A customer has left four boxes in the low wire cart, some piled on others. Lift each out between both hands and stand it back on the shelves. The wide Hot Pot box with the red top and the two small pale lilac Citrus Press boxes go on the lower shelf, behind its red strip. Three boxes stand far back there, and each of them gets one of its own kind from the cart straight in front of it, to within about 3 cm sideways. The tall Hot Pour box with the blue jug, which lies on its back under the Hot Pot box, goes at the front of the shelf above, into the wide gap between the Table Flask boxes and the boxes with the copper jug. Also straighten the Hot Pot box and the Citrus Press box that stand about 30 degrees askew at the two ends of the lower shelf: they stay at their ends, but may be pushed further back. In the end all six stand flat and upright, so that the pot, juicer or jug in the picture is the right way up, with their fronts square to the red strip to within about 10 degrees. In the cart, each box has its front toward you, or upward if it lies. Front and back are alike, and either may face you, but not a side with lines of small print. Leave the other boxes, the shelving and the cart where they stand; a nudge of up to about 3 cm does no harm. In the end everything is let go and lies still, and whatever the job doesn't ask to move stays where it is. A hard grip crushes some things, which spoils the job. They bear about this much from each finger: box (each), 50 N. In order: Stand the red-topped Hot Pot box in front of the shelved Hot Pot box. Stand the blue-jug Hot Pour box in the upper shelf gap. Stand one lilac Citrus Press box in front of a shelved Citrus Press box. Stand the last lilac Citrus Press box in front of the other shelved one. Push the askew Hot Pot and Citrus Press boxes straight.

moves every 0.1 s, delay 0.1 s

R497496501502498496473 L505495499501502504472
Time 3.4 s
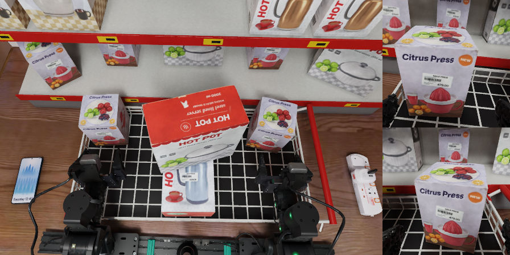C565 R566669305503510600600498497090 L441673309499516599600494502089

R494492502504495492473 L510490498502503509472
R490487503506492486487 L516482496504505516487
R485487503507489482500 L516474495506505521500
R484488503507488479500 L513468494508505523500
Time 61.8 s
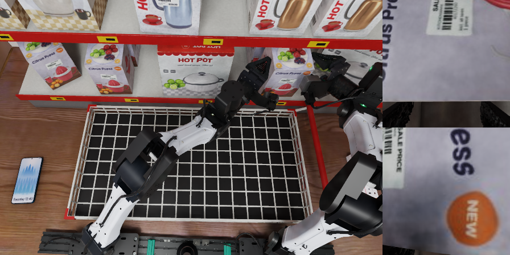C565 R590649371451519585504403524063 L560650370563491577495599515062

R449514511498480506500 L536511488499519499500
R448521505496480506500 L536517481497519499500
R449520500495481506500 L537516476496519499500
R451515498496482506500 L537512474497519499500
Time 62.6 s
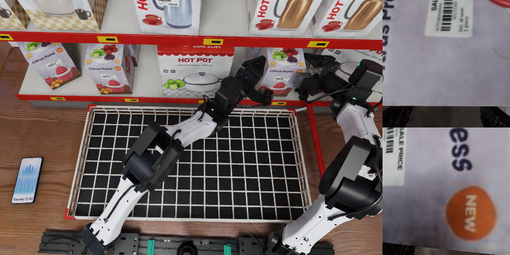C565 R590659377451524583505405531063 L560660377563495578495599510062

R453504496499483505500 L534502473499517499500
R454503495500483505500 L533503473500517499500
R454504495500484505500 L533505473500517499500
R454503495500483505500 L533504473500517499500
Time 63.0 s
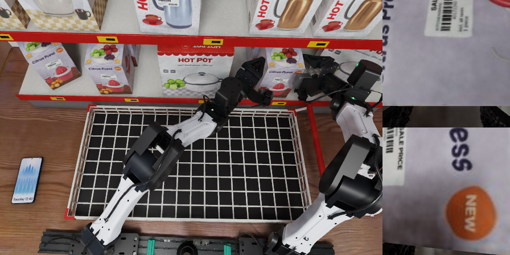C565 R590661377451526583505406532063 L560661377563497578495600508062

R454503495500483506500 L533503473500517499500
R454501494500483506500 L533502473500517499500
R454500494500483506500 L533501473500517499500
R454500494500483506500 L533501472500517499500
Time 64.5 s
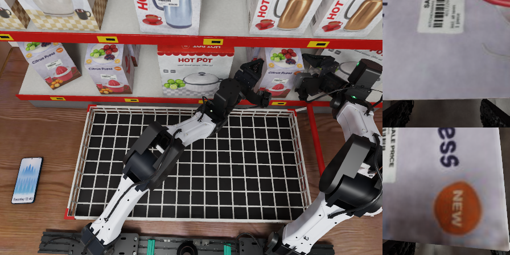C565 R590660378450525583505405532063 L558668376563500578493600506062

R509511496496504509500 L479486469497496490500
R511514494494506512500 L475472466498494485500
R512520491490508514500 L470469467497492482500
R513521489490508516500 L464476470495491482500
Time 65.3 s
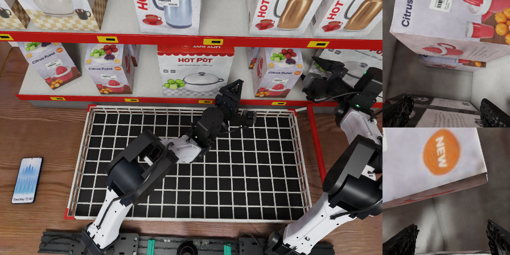C565 R598661375455520587525409534063 L541670360553497585512599496062

R514510490492510515500 L452484488494492480500
R514509490492510516500 L449484492494491480500
R515508490492511515500 L445486496494491480500
R516507491492511515500 L443488498494491480500
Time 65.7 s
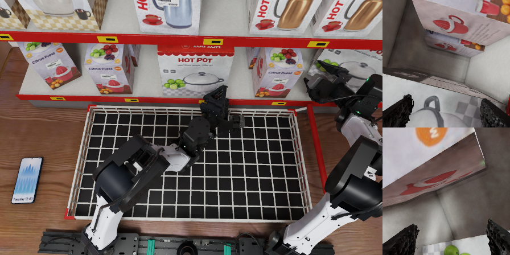C565 R602663373459518589539415535063 L528670356546497589526596490062

R516507491493511515500 L444488498494492480500
R516506491493511515500 L445489498494492480500
R511506492494509512500 L461486498497495484500
R511505492494509511500 L461486498497495484500
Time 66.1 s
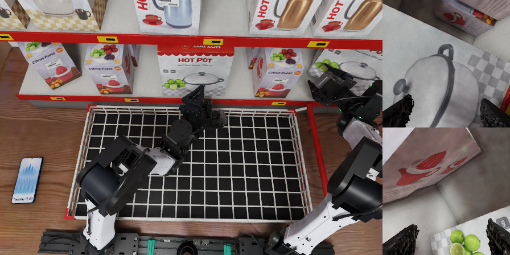C565 R606664372464518591552422536063 L514671357538498593540590486062

R512505492494510512500 L457488497496495483500
R515505491494511513500 L449489497496493481500
R516506490494512514500 L448488497496493480500
R516506490493512514500 L450490496495494480500
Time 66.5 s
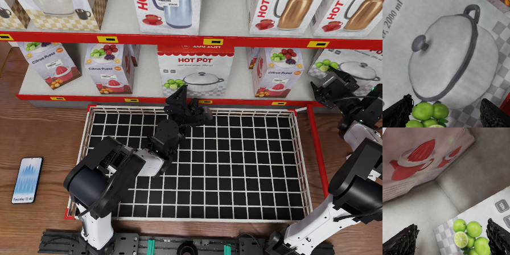C565 R609665371467517593561428535063 L502671357531500595551585484062

R515506490493512514500 L452490495495495480500
R516505491494512514500 L453491495495496480500
R516506490494512515500 L454495495494496481500
R516506490494512515500 L455496494494496481500
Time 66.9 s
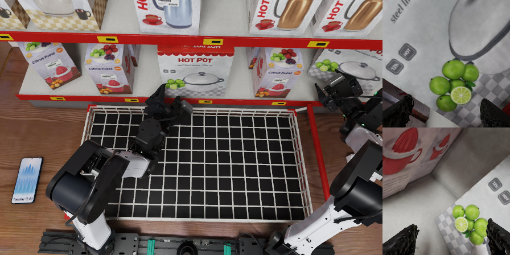C565 R613666369473518595572438532063 L487670358522502597565574484062

R516507490494511515500 L456496494495496481500
R516505491494511514500 L455495493495497481500
R516505490494512514500 L456496494495497481500
R515506490494512514500 L456496493495497481500
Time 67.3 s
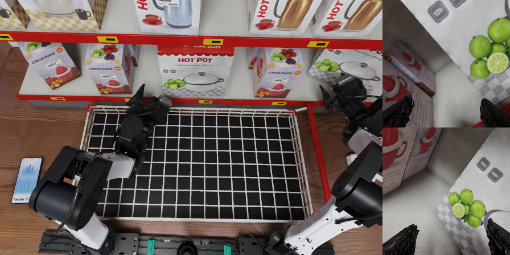C565 R618667367480519596583451527063 L469672359514508599578561484062

R515507490494512514500 L458496493495497481500
R516508490494512514500 L458497493495497482500
R512507491495509511500 L472495493498499486500
R512507490495509511500 L473496493498500486500
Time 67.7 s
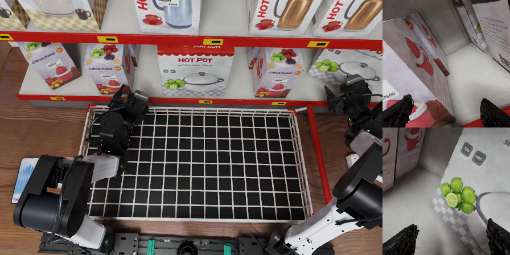C565 R622668366485521597590462522063 L455672360508513599587548487062

R512507490495509511500 L469498493496499485500
R514508489494511513500 L459498493495498484500
R511506490495509510500 L472493493499499487500
R512506490496509510500 L474490496500500487500
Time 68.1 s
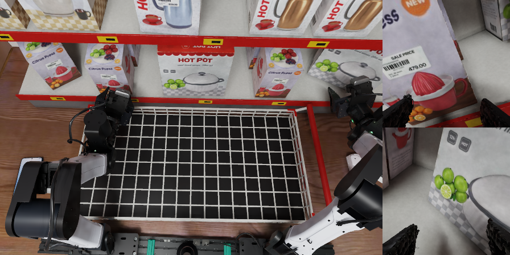C565 R625669365488523597594470518063 L444675359505520598592538488062

R513505490496509510500 L471490497499499487500
R515507489495510511500 L460489498499498486500
R511506491496509509500 L473482500502499489500
R512504492496509509500 L474482501502500489500
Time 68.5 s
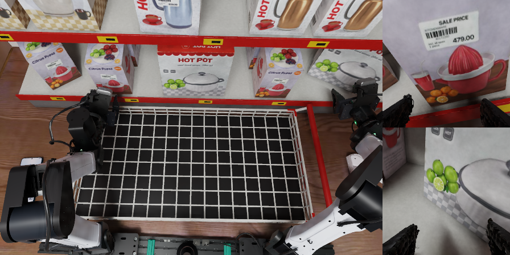C565 R629671363493525596597480513063 L431677359502526596596526491062

R512505491496509509500 L471484501501500489500
R516504490496509510500 L460484502501498488500
R513502492497508507500 L473485501502499490500
R513501493497508507500 L475490501501500490500
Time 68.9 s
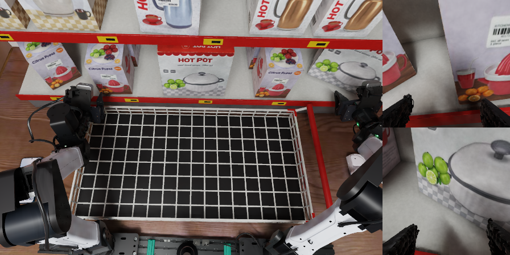C565 R632673361496528596599490508063 L420675360500528596599517495062

R513500494498507507500 L474496501499501490500
R514499494498507506500 L470497501499499491500
R514498495499507505500 L475497501499500492500
R511497497499506504500 L484497501500501493500
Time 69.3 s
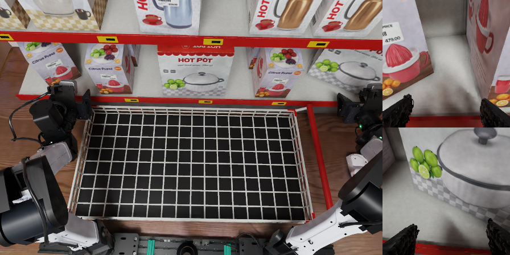C565 R635674359498531595600496504063 L411675361500532595600509497062

R510497498499505503500 L486496501500501494500
R510497498499505502500 L487497500500501494500
R510498497499505502500 L487497500501501495500
R509499497499505502500 L488497499501500496500
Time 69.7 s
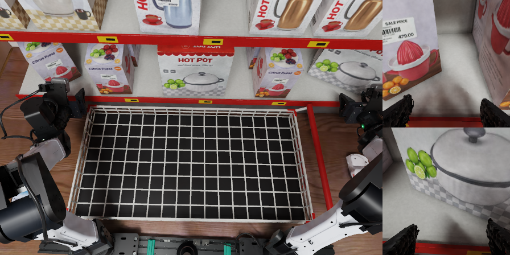C565 R636674359498531595600499502063 L407675362501533594600505498062

R509499498500505502500 L490498499500500496500
R509499498500505502500 L490497499500500496500
R509499498499505502500 L488496500501500496500
R509499498499504501500 L489496500501500496500
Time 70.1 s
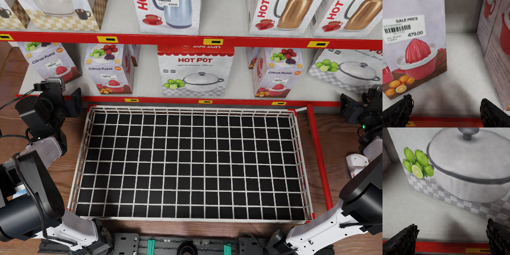C565 R637674358499532595600501500063 L404675363500534594600503498062

R508499498500504500500 L493497499501501496500
R507499498500504500500 L496497498501501497500
R506500499500503500500 L497497498
R506500499500503500500 L497497498
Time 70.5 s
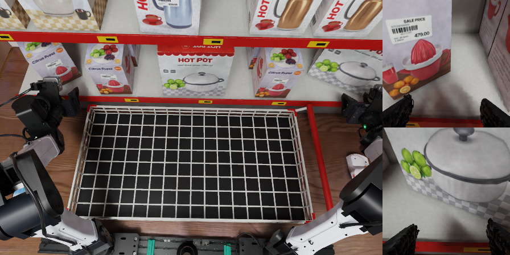C565 R637674358500532595600502500063 L403675363501534594600502498062

R505500499 L496497498
R504500499 L497497499
R502501499 L499498500
hold
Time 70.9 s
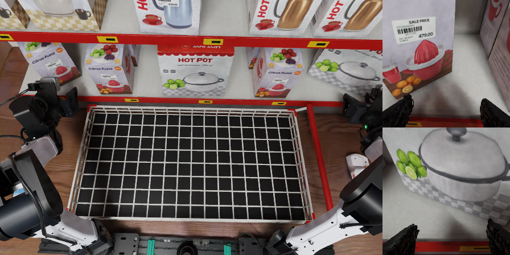C565 R639673358502532595600502497063 L402675362502534594600501498062

hold
hold
hold
R504506508 L493505506
R508511516 L487510512
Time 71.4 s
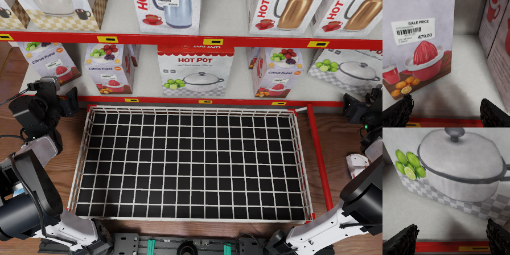C565 R639673358502531595600501497063 L402675363502533594600500498062

R513514524 L483513517
R513521527 L483510518
R513519528498500502500 L482503520
R511514531498500502500 L480498521
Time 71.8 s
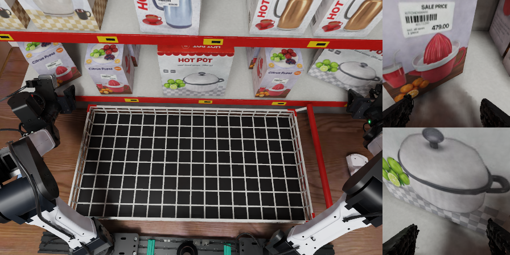C565 R645674364504530595600500496063 L397680368502535594600498499062

R510511532498499502500 L478496520
R510510531 L477499518
R510511531 L476500517
R509512532 L477500518
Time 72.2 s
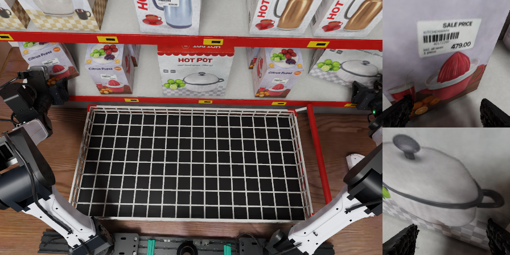C565 R651674372504530595600500495063 L389679376502534594600498499062

R506513533 L479500519
R504514531 L482500519500501503500
R499514524498498501500 L489501513500501503500
R496515522498498502500 L492501512500502503500
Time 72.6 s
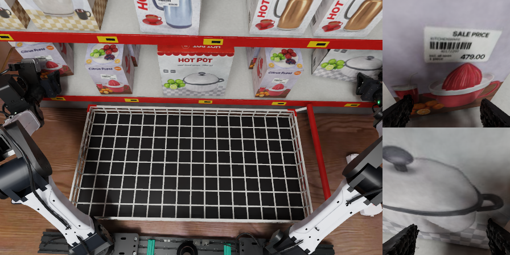C565 R657674380505530595600500495063 L382678382501534594600497499062

R495515521498498502500 L493501512
R495516521498498502500 L493501512
R493517519497498502500 L495502509
R492517517497498502500 L496502508
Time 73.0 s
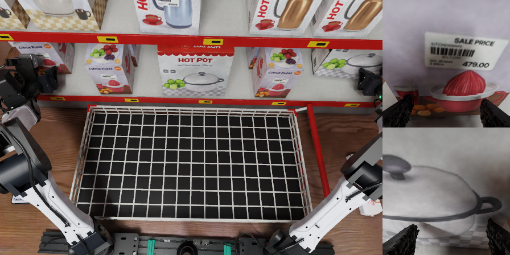C565 R659673384505530595600500495063 L379678386502533594600498499062

R492517517498498502500 L497503508
R492518517498498502500 L497503508
R491519517497498502500 L497503508
R490519515497498502500 L497503507
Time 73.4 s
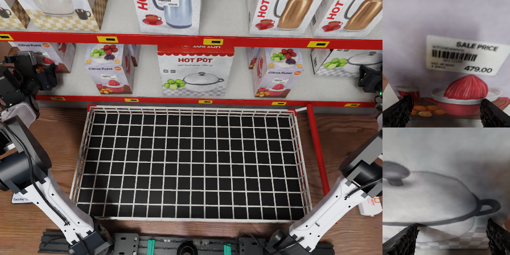C565 R661673387506530595600500494063 L378678389502533594600498498062

R489519513497497502500 L499503505
R489519511497497502500 L500503503
R489519510498498502500 L501503502
R488519510498498502500 L501503501
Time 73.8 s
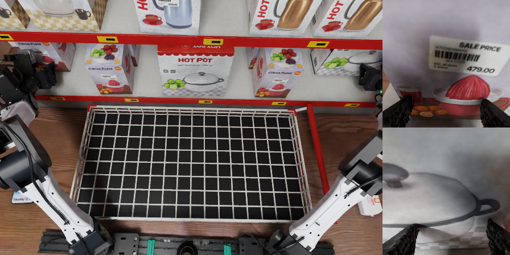C565 R661673388505530595600500494063 L377678390502533594600498498062

R488520509497498502500 L501503501
R489519508497498502500 L501503501
R490518506497498502500 L501503501
R493511504 L501503501
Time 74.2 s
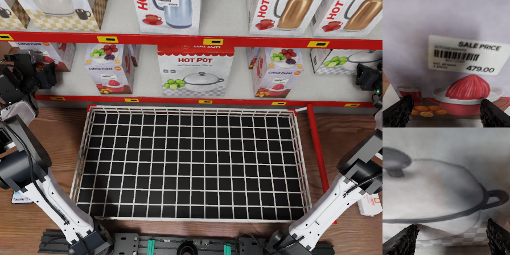C565 R658677390503532595600502496063 L377678390502533594600499498062

L501502501
R502494499
R503494498
R503494498
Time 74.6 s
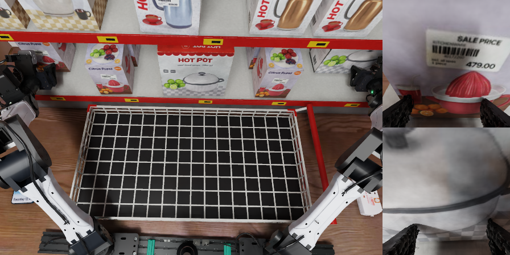C565 R657679391503533594600503496063 L377679390502534594600500498062

R503494499
R502494499
R502494499
R502495499
R502495499
R502495499
R502495499
R502495499
R502495499
R502496499
R501496500
R500496500
R500496500
R499495486 L501498486
R499493472 L502495472
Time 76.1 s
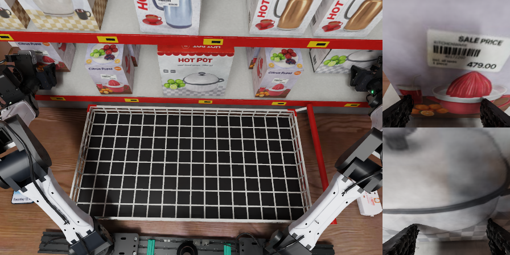C565 R657679390503533595600502496063 L377679390502534594600500498062

R497492458 L505493459
R498487452 L503480452
R497485450 L503468452505501503500
R495491464 L505470465505502503500
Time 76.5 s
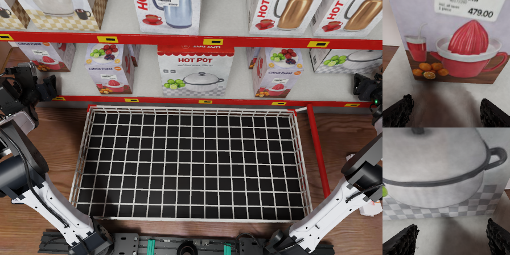C565 R657676377504532595600502495063 L377681376500537593600497501062

R493495464 L508477465504503503500
R492499463 L510484462503503502500
R492499461 L510485459502503502500
R494495464 L508481464503503502500
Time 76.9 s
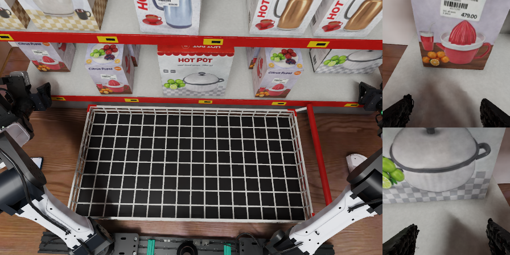C565 R656675368503532595600502496063 L377679367500537593600497501062

R494496474 L508482475503504503500
R492498479 L509485479503504502500
R492501480 L510489479502503502500
R493503480 L509490479502503501500
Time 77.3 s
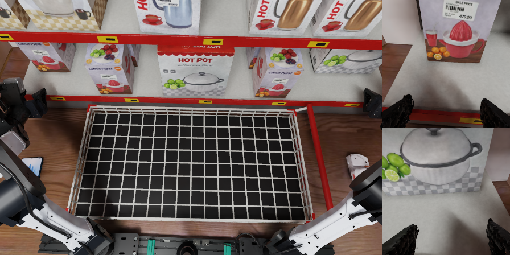C565 R656672361503532595600501496063 L377676361500535594600498500062

R494501481 L508488481502503502500
R494500483 L508488482502503502500
R493500484 L508490483502503501500
R494501484 L508491483502502501500
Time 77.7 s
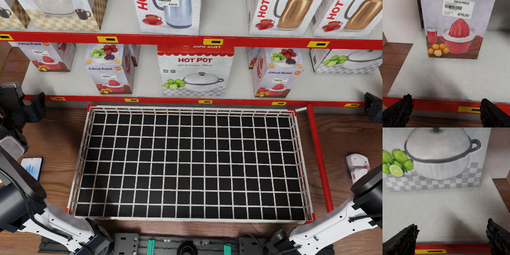C565 R655672357503532595600501496063 L377675357500535594600499500062

R494501483 L508492483502502501500
R494502486 L508491485502502501500
R494502489 L507490489502503501500
R494503492 L507490491502503502500
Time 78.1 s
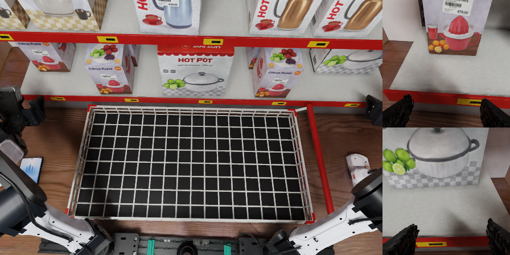C565 R655671355503532595600501496063 L377675354500535594600498500062

R494504492 L507491492502502502500
R496503494 L507491492502502501500
R498501496 L507491492
R499501498 L505492494
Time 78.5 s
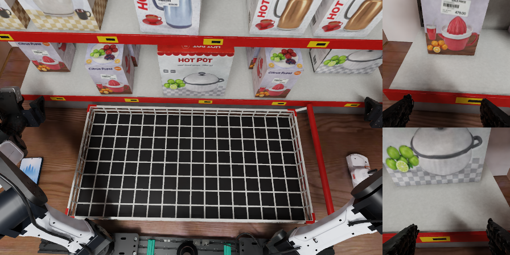C565 R654672353502532595600502497063 L378674353501534594600498499062

L504496496
L502500498
hold
hold
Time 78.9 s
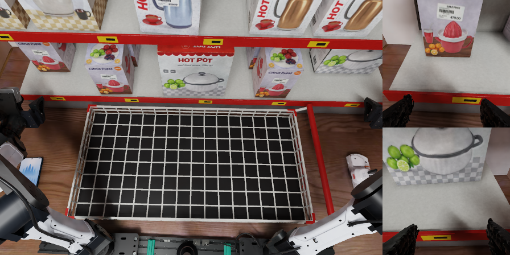C565 R654672353502532595600502497063 L379673352502533594600499498062

hold
hold
hold
hold
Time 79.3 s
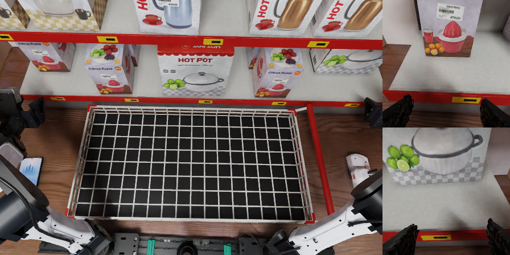C565 R654672353502532595600502497063 L379673352502533594600499498062

hold
hold
hold
hold
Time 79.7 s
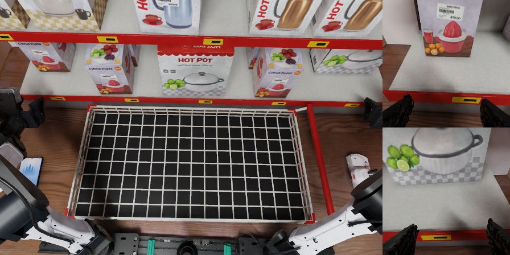C565 R654672353502532595600502497063 L379673352502533594600499498062

hold
hold
hold
hold
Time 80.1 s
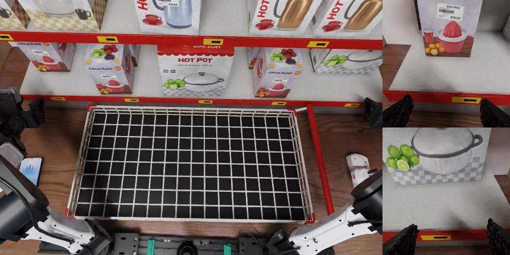C565 R654672353502532595600502497063 L379673352502533594600499498062

done
